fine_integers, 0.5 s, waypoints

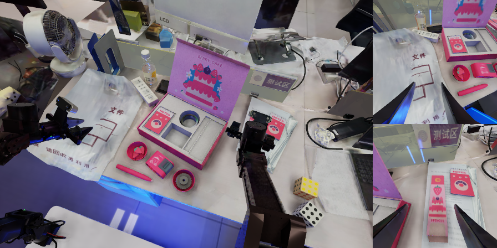R 546 -281 108, 82 -7 -57, -12 -99 -4, 86. L 346 294 170, 72 -26 -64, -34 -94 0, 47. Camera 119 -162 756, 50 16 -85, 31 -95 0
54648,-28138,10819,27587,-1922,14575,8601,34640,29414,17030,26797,-4627,12485,4726

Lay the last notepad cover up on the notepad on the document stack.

50778,-9223,10593,26954,-2458,14598,8696,34638,29413,17021,26798,-4651,12479,4762
